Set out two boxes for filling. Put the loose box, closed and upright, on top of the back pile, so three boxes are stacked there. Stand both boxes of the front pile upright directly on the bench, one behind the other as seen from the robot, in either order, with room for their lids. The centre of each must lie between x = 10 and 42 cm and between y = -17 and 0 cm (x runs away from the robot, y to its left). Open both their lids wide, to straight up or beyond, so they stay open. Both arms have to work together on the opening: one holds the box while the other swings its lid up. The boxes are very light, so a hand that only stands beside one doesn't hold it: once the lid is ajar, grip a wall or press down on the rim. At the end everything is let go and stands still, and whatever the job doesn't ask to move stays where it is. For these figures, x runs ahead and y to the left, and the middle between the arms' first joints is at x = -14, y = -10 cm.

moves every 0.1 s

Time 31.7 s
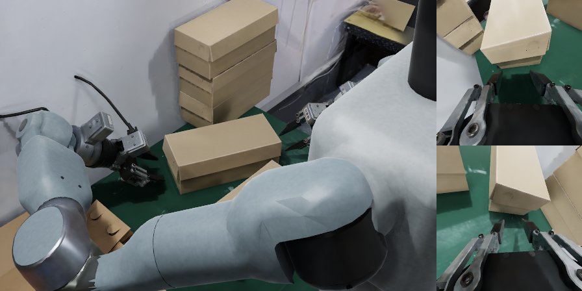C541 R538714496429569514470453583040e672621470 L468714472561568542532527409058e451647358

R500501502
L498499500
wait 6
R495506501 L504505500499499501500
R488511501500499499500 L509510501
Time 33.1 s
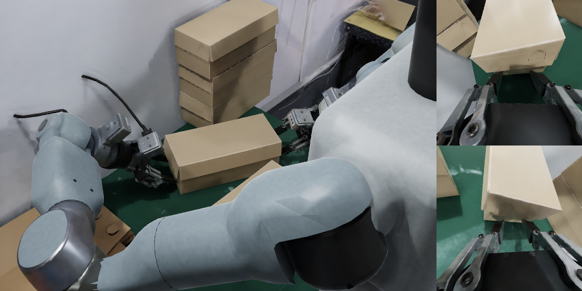C541 R531719496430570514470453583040e647601494 L474718475559569542534527410058e452649358

R492502494 L509502502
R493498494 L509501501
R495496495 L508501501
R496495495 L507501500e499497502
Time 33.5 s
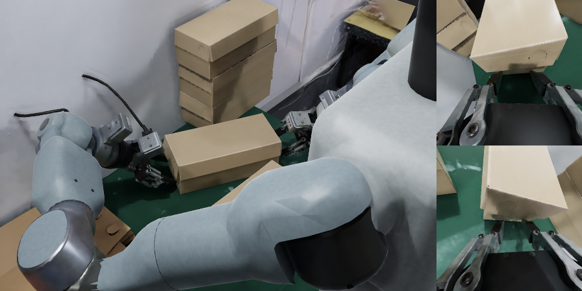C541 R530720496431571515470453583040e645600495 L474718475558570543534527410059e451649357

R496488495 L507493500
R496481495 L506486499
R486478497500494502500 L499481492500496499500
R477478498500489502500 L493481484501491499500
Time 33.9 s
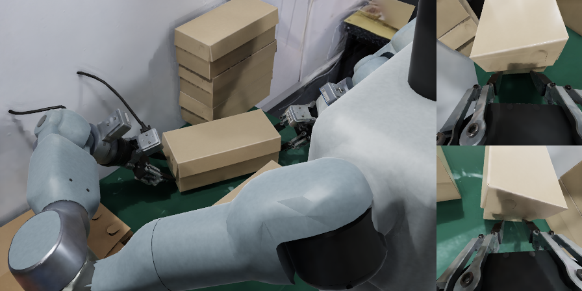C541 R528715495430571510465454582040e647600494 L473714472556570544538526411059e450646352

R469484501501484502500 L491487477502487499500
R465491503501483501500 L493493473501485499500
R465497502500483500500 L495497471501485499500
R465499501500483501500 L496496473501485499500
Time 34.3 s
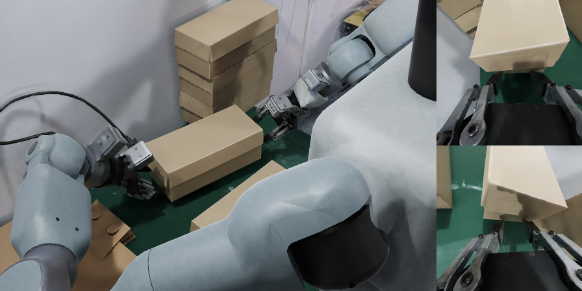C541 R515712496429570494447453571040e633593500 L466712461544570557558526423059e449645332

R478499500500490501500 L501496484501492499500
R481500498500492500500 L502497487501495499500
R479501494499491500500 L499499487501493499500
R476499494500491501500 L497501485501492500500e507501475
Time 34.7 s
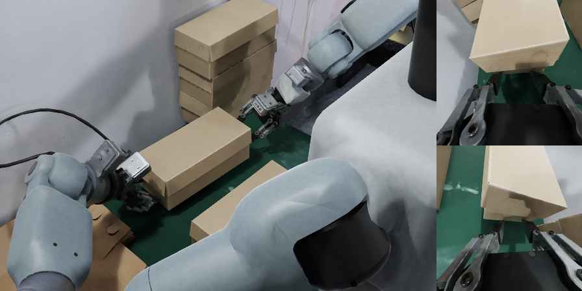C541 R507713496431570485439453564040e621592504 L464713454537570562567526430059e451643321

R481500495500493501500 L500499489501494499500e506502480
R487500495500495501500 L502498493501497499500
R490500494499497501500 L501500495
R492502492 L501502496
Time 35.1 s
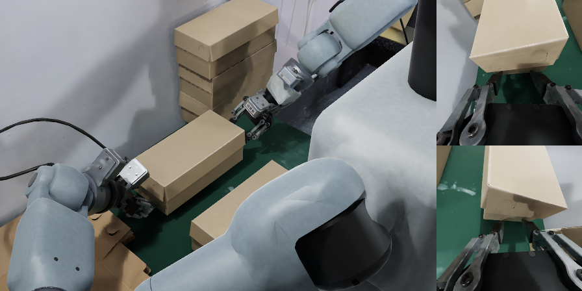C541 R504714495432571482436453560040e615592505 L462713451534569563570526434059e452643316

R492501492 L500503496
R492500493 L500503497
R492500493 L501503498
R493500493 L501503497
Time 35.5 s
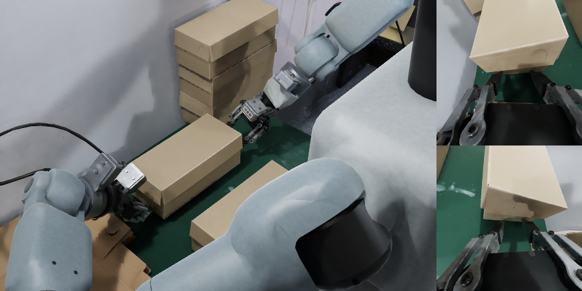C541 R502716494432570481435453560040e613593506 L461714449534569564570526434059e453643315

R493499493 L501502497501500500500
R493499493 L501502497
R494499495 L503501499
R496498496 L504500500
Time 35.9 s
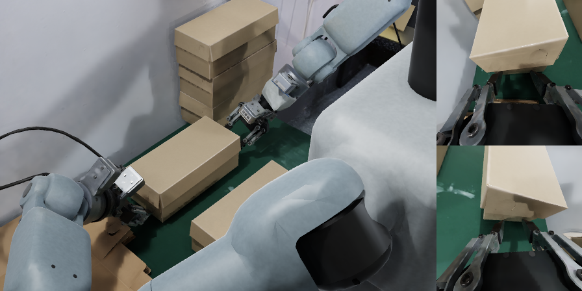C541 R501716493432570481435453560040e611594506 L460715448533569564571527434059e453643314

R496497496 L504500501
R496497496 L504500501
R496497496 L504499500
R496497496 L504499500
R497497496 L504499501
R497497497 L504499501
R497497497 L504499501
R497497496 L504499501
R497497496 L504499501
R497497497 L504499501
R497497497 L504499501
R497501496 L504502501
R497504496 L504506501
R497505496 L505507501
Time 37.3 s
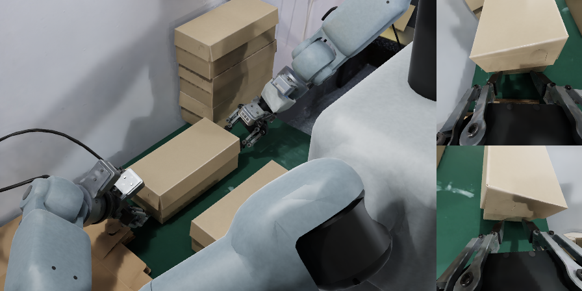C541 R501718493431570481436453561040e611595506 L460717448533569564571527434059e453643314

R497504497 L505506501
R497501497 L504504501
R497499496 L504503501
R499496498501498502500 L502499499501499499500
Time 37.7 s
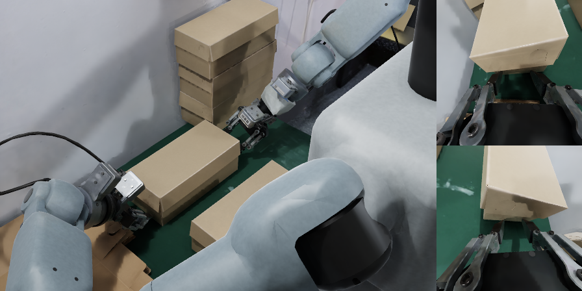C541 R501719493431570481435453560040e611596506 L460718448533569564571527435059e454643314

R501493500502497504500 L501497498502498498500
R504489502504497507500 L499493494505496498500
R509488504506497509500 L497490491508494498500
R512488502507498511494 L498491487509492498500
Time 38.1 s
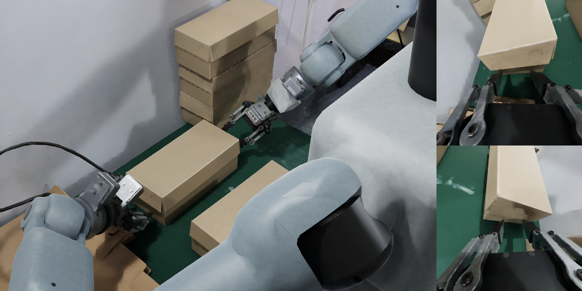C541 R502714494424563483439441552039e616596505 L460715446530562573576531442059e456642307

R512488500508498512494 L503492487509491499500
R511491496507498511493 L508493486510491498500
R509494496506499509500 L512492485511491498500
R509495496506499508494 L511494484510490498495
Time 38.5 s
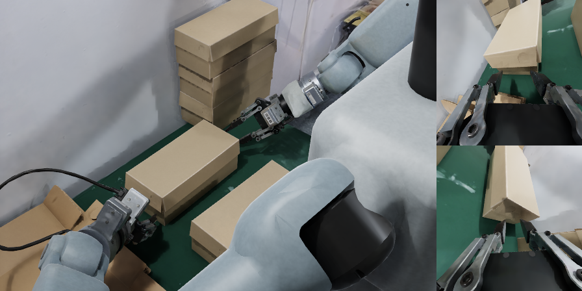C541 R504709493415551486449426543032e625599504 L462711442520548585583537459058e460637297

R508495496506499508500 L512493485510490498495
R507499498503500505500 L509497490506494498500
R507498497504500506495 L510500492504496498500
R506494497507499508495 L506496495506494499500
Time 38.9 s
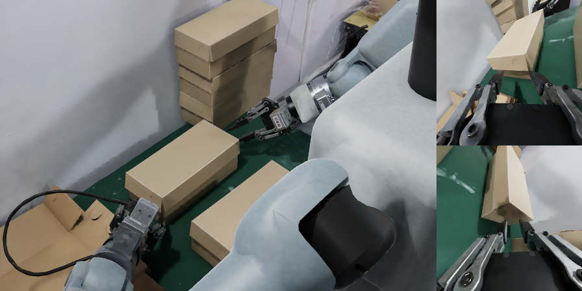C541 R506706492410542488457417536026e628602503 L465708439512538592588539473054e463634292

R507497497505499507500 L508499493505495499500
R504499498503499505500 L508501497503497499500
R502502500502500503500 L505502500502498500500
R501501501 L504501502502498500500
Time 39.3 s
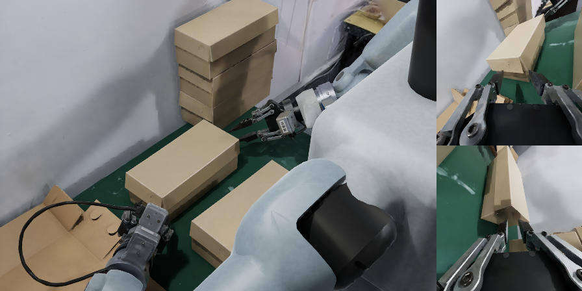C541 R507705491407536489463413532024e630604503 L467708439508533594589540479054e464635290

R501502500502500501500 L504501502
R500501499503500502500 L505500502501498500500
R501502499 L504500503502498500500
R501502500501500501500 L504502501
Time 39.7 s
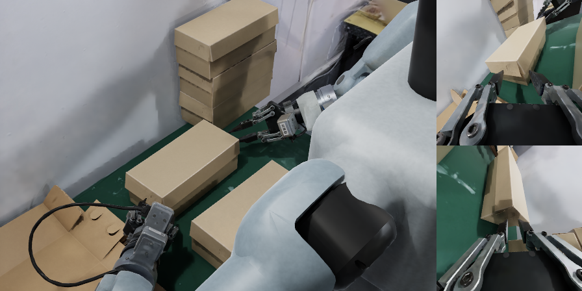C541 R507705491406534489465411530024e629605503 L469707440506531595590540481054e464636291

L501502500
R501502501 L498502499
hold
L499501499
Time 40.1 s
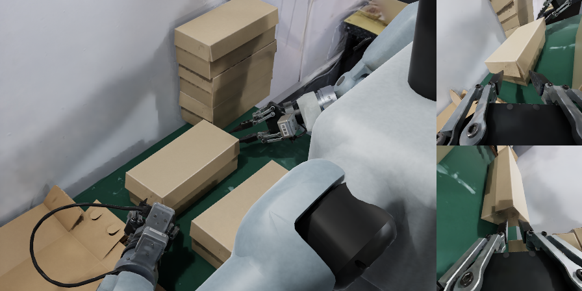C541 R507705491406533489465411530024e629605503 L469707440506530595590540482054e464637291

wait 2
R500501501 L501501501500498501500
R500502500 L504502504499497501500
R498503497 L509501506
R496501495 L507498505
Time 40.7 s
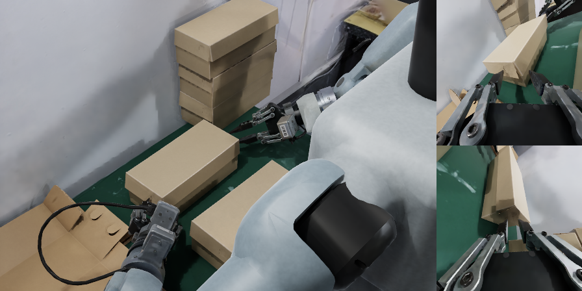C541 R507706491406533490465411530024e628605503 L471708441503532595590541484054e464638291

R496500494 L504499503
R497500494 L503499504
R498498493496499497500 L504496504
R498495494493500494500 L504493504
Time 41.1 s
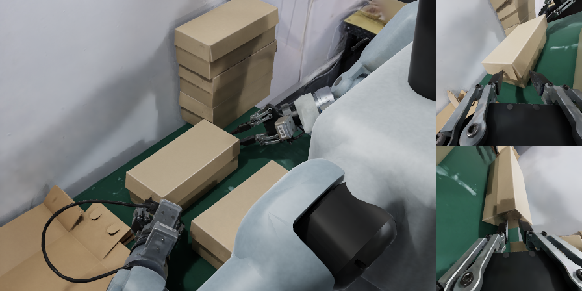C541 R506706490408537489462413532024e628604503 L472708442503532595590541484054e464639292

R498489494490499491500 L504488502
R499486492487499488500 L503484501
R498482494487499488500 L502483502
R498481494487499488500 L502483503
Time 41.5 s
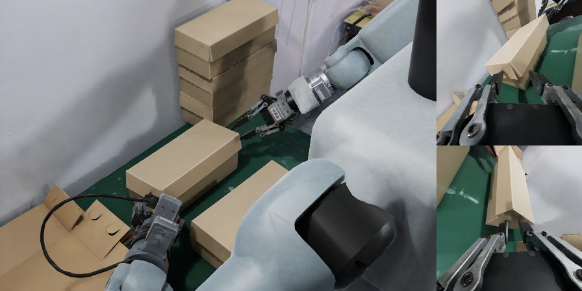C541 R507703489416552482447429547024e632598501 L472704442502532595590541484054e464636291

R497483495486499488500 L502483503
R496483496487498488500 L502483503
R496484498487498488500 L502483503501501500495
R495483500487499488500 L501482504501501500495
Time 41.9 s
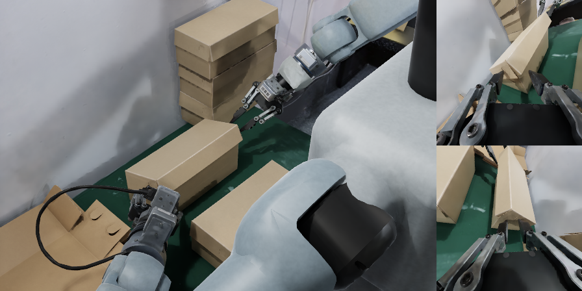C541 R507698488428563470434453559024e628591501 L470699442502532595590541485052e464634290

R494484501488499488500 L499482505501502500491
R494484502488499488500 L499482505501502500494
R494485502488499488500 L498483506501501500491
R494487503489499489500 L499483506501501500493
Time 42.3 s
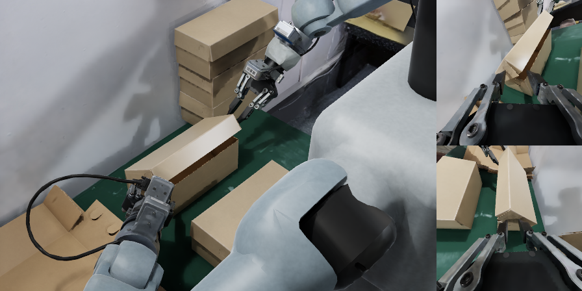C541 R506693489441569458428478565024e620585502 L468694444502533595590541484043e463632290

R494490503492499492500e480497504 L499485506502501500492
R495493503493499493500 L500487505502501500495
R496496500496499496500 L502492504
R496497500 L503495502
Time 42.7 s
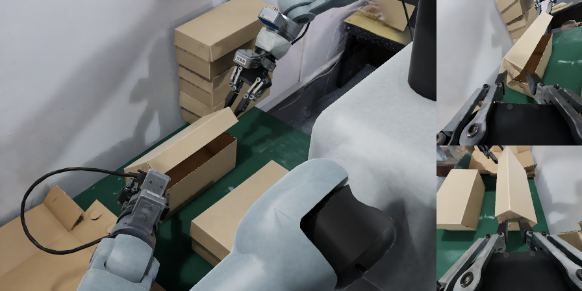C541 R505691490448571453426489566024e614584503 L467692445502531595590541485038e463631290

R498499497 L504496502
R499499497 L504496502
R499499497 L504496501
R498498497 L504496501
R498498497 L503497501
R498499497 L503497501
R499499497 L503497501
R499498497 L503497501
R498498497 L503497501
R498498497 L503497501
R503498498498503502500 L502497500
R507498499498507503500 L500497499
R512500497496512504493 L499499503500502499500
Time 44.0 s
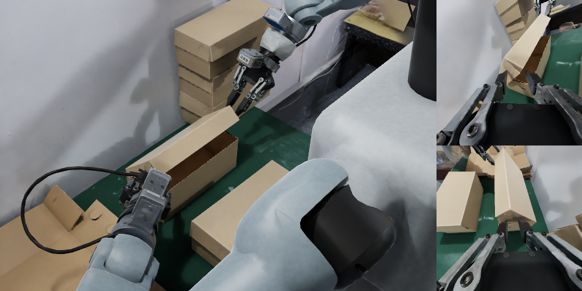C541 R506690491442568455431488572023e620586502 L468691445504531595590540483038e463632290

R514502494496515505493 L496501508500503499500
R514505491495516505492 L493501509
R512504488495515505500 L491501506500501501500
R511504487495515505495 L494501503
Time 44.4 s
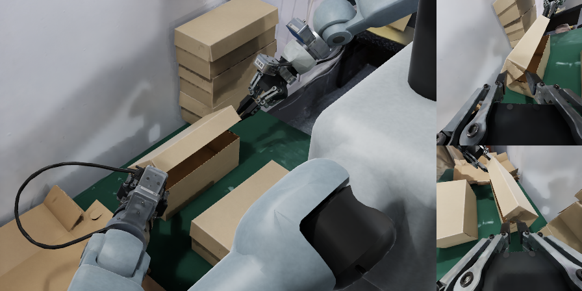C541 R510692490428561467451488586014e636592498 L467691447507531595589540480037e462634292

R510505486495516505500 L495500501
R508506485495516505500 L497500500
R507505483495515505500 L497500500
R504505482495515505500e525522486 L497500500
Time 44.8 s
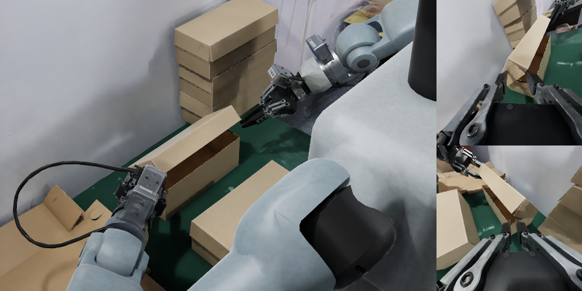C541 R513693486418554483474490596012e648600493 L467691448507531595589540480037e462634292

R502507481494515505500e515517491 L497500500
R493508477494515505494 L497500500
R486509474495515505494 L497500500
R478510471496511504491
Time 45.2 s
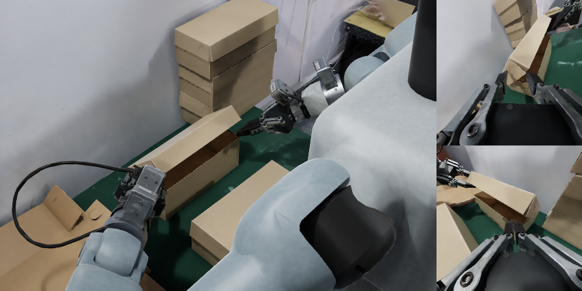C541 R509696480411546500497495600002e643602496 L466691448507531595589540480037e462634292

R476510475496508502500
R477508481497506501500
R485505487498503501500
R487502492
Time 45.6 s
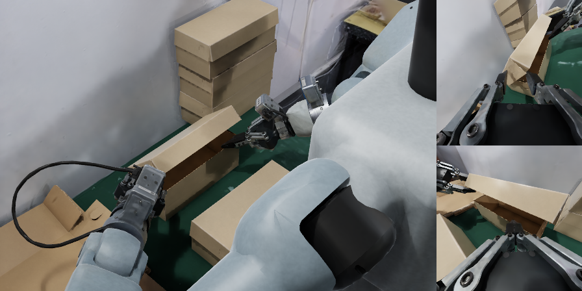C541 R501698474411545505505498600000e626603504 L466691448507531595589540480037e462634292

R487501499
R487500502
R493501502
R497504501
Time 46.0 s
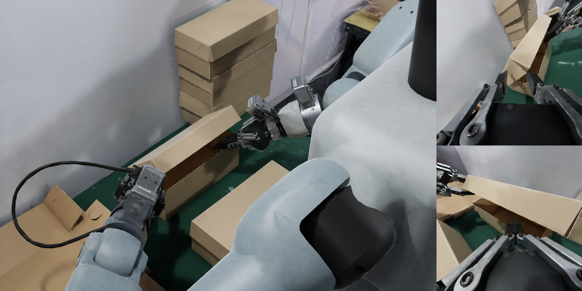C541 R497698474411545505505498600000e621604505 L466691448507531595589540480037e462634292

R499507501
R499507501
R499506501
R500505501
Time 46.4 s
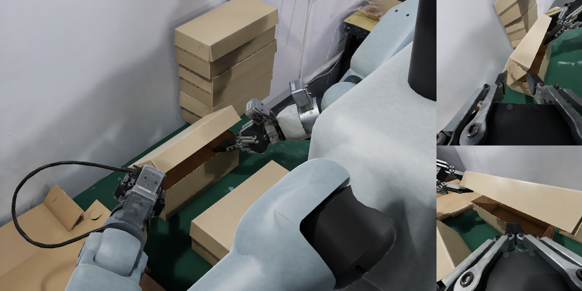C541 R496700474411544505505499600000e619605506 L466691448507531595589540480037e462634292

R500506501
R501507500
R502508500e500506500
R503507500
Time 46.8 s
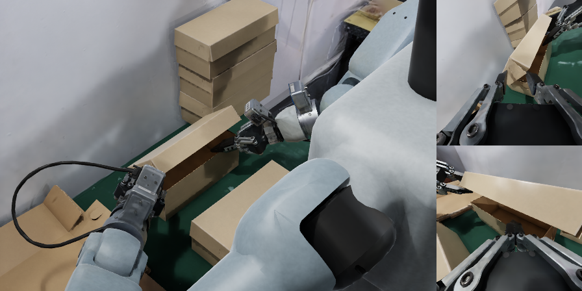C541 R495701474410543505505498600000e619606506 L466691448507531595589540480037e462634292

R504507500
R504507500
R504507500
R504507500
R504507500
R504507500
R504507500
R504507500 L499492504
R504507500 L497484509
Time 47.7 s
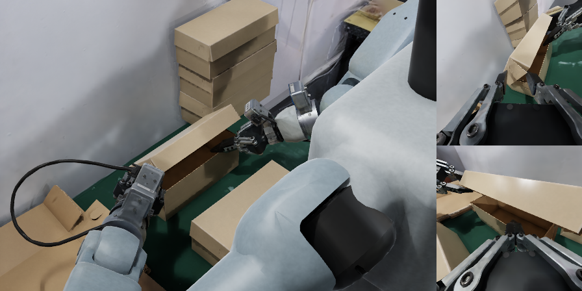C541 R495701474410543505505498600000e619606506 L465690448507532595589540480037e462634292

R504507500 L491473515
R504507500 L487468518
R504507500 L482468522
R504507500 L478473525
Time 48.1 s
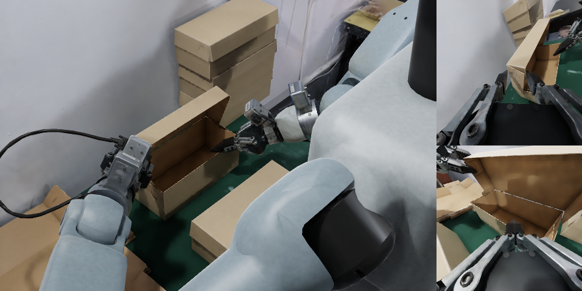C541 R495701474410543505505498600000e619606506 L460679455507532595589540480038e460635296

R505507500 L479481523
R505507500 L481488518
R504507500 L484494514
R504506500 L488496511e499511510
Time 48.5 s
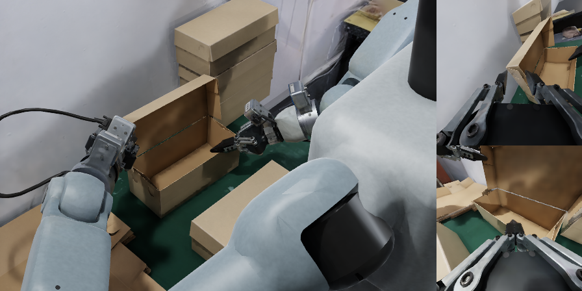C541 R495701474410543505505498600000e619606506 L453675462507531595589541480037e458638301

R504506501 L491497509e500510508
R504506501 L494499507
R504506500 L495501506
R504506500 L495500506
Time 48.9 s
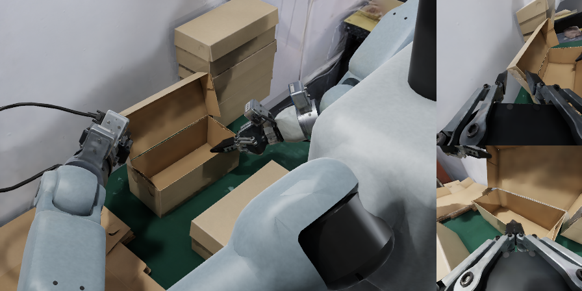C541 R495701474410543505505498600000e619606506 L450674465507531595589540480037e457641304

R504506500 L495500506
R504506500 L495500506
R504506501 L496500504
R504506501 L499500502
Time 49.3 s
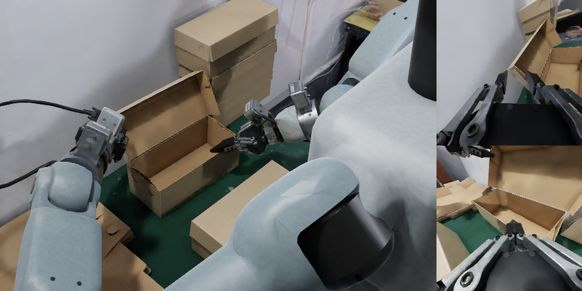C541 R495701474410543505505498600000e619606506 L448674466507531595589540480037e457642305

R504506500
R504506500
R504506500
R504506500
R504506501
R504506501
R504506500
R506499501 L499497489
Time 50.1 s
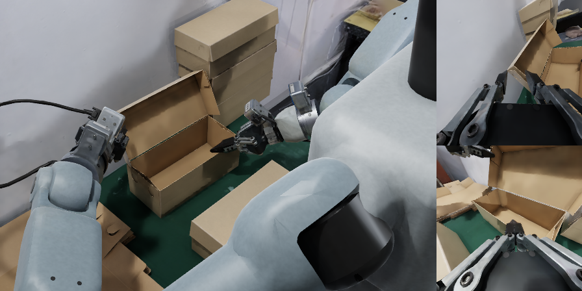C541 R495701474410543505505498600000e620606505 L448674466507531595589540480037e457641304

R509492501 L498493477
R519487508502500500514 L496493469
R526485513505498501506 L497495468
R527488516505498501500 L498497471
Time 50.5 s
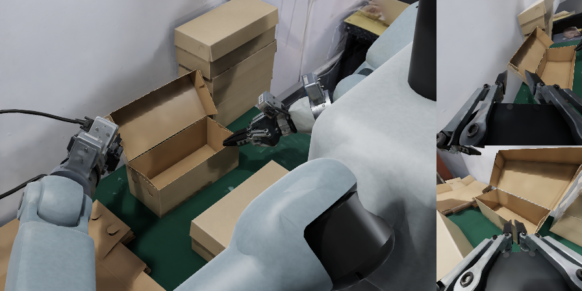C541 R504697478410544505502494600006e634604501 L447671454507531595589541481037e459633296

R527490517505498501500 L499499481
R530492518507497501500 L501501490
R532494519507497501500 L502501492
R518496514504500501500 L500501495
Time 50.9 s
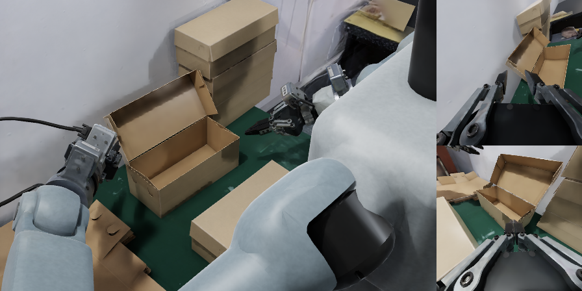C541 R515695484410543504497485599003e655607489 L447670450507531595589541480037e461628291

R518497508508498502505 L504504487
R526498499514492502505 L508506478
R528503496515493502506 L514512476
R521502494515494502500e523511469 L518515479
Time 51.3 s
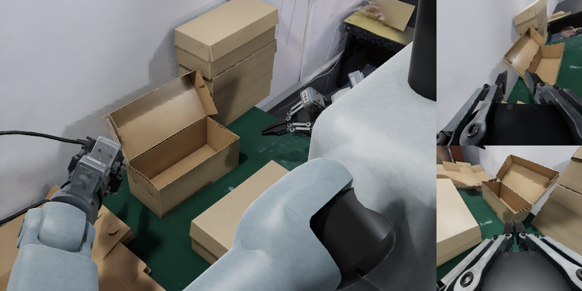C541 R525696483409540503488466593006e669615475 L450672443506530595589541481037e463622287

R514501490512494502500e513503482 L523517477
R511501489509495501500 L525519475
R509500490509496502500 L527520475
R505499494505497502500 L517513485
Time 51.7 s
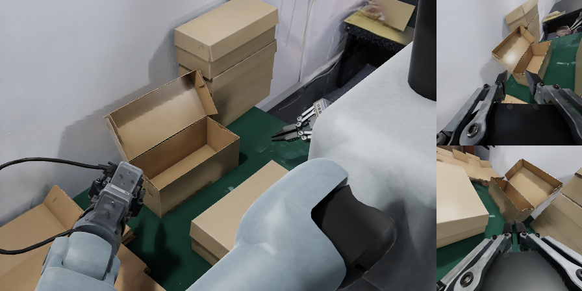C541 R529697479408538502482453586008e673616469 L459678435507531595589541481037e466615283

R505501493504497501500 L517513484499500498506
R508501492508496501500 L520514479500500499506
R510501491509496501500 L526521474
R505500494504498501500 L516513484
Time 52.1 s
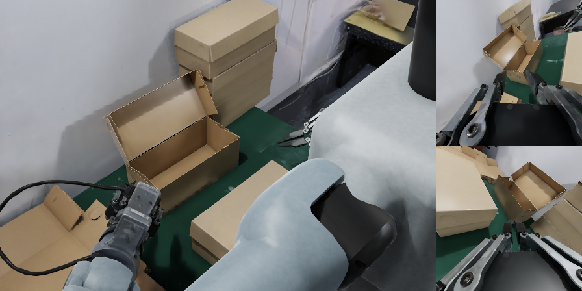C541 R533698476407538501478444580008e676616465 L467683428507530595589541480043e467609281

R504499493504497502505 L516513484
R507500490508495502505 L520514480
R511503491509496501500 L526520475
R507501495505498500500 L517513484
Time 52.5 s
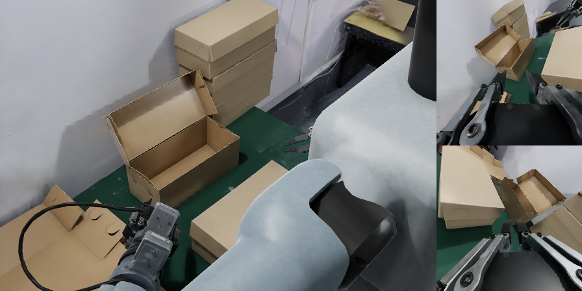C541 R536699473407536499474436573012e678617462 L475688421507530595589541480043e468606280

R506501494504497501500 L516512484
R507500491508495502500 L519514479
R510503491509496501500 L525519474
R506502495504498500500 L516513483
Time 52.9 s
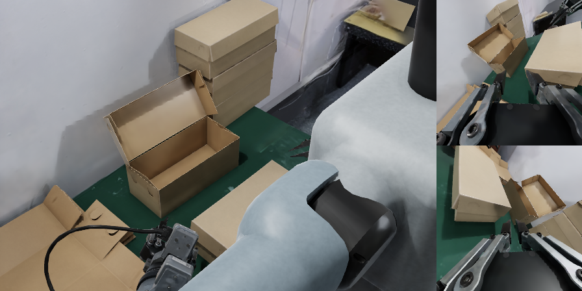C541 R539700470407535497471429564012e679617458 L482693414507530595589541480043e468604281

R506501494504497501505 L516512484499500499506
R508500491508496501505 L519514480500500500506
R511503491509496501500 L525519474499499499505
R505500494505497501500 L516513483
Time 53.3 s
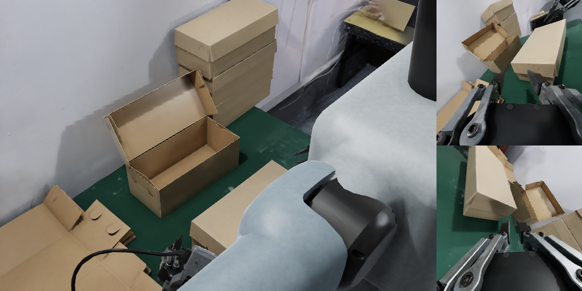C541 R542701467406535496469422555017e681616454 L489698407507530595589541481049e468604281

R508502491507496501500 L517512485
R513504486512493501500 L518512483
R510504490507496501500 L515512485
R507504490507497501505 L514512491
